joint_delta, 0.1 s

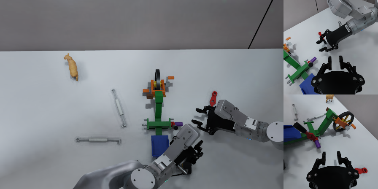R joints 45 50 -65 -83 39 3 32, 513 -100 69, 41 78 -47, 91 -37 19, 32. L joints -42 37 71 -120 -70 29 36, 407 -69 141, 62 -63 -48, -69 -72 6, 21. Camera 110 81 1052, 44 0 -90, 1 -100 0

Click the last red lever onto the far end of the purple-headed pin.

R476516515450537569412501 L506495495502498502501499
